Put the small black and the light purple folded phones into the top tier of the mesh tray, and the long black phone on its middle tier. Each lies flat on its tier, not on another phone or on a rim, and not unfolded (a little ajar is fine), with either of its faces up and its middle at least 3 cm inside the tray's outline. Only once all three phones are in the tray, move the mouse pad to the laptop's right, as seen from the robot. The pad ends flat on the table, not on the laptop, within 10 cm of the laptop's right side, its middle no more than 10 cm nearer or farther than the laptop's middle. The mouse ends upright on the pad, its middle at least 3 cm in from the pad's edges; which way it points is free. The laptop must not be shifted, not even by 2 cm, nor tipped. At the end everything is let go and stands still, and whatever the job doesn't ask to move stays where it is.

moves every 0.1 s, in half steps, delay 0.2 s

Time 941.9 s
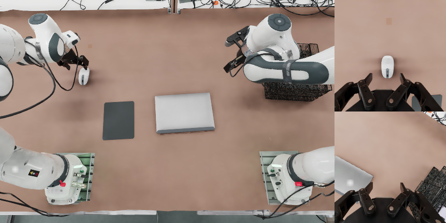C571 R574709383491598516585499553088e629583285 L377735397500600499600500500088e383591307

R423506471509488502500
R419508472509488502500
R410512469509486502500
R421514475508488500500
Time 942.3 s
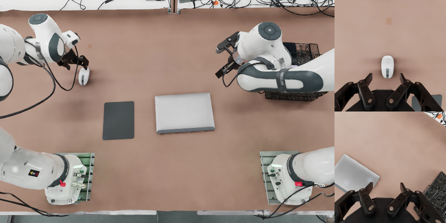C571 R564710377488598517581499559088e628583284 L377735397500600499600500500088e383591307

R418516476509486502500
R413518475509486502500
R402518471509484502500
R416516476507486503500
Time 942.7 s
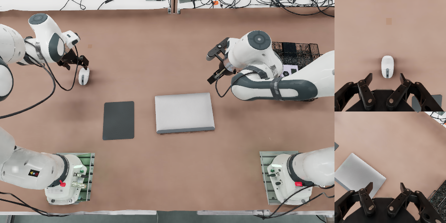C571 R554711372486597519576498565088e626583285 L377735397500600499600500500088e383591307

R410514478505486505500
R404512479505486505500
R393512477507484505500
R404512481505486505500
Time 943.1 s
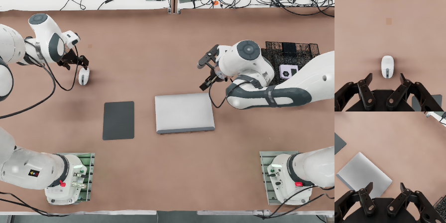C571 R544714367483597520571498570088e624584288 L377735397500600499600500500088e383591307

R401514477505486505500
R399514476505486505500
R390516471506484507500
R403514477506486507500
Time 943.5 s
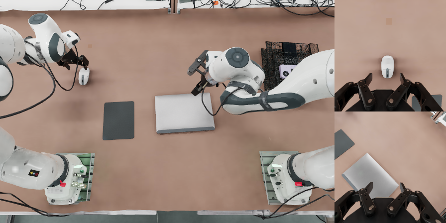C571 R533715362481596521566497575088e621586291 L377735397500600499600500500088e383591307

R401514477506486507500
R400514478506486507500
R392516473506484507500
R406514478503486505500
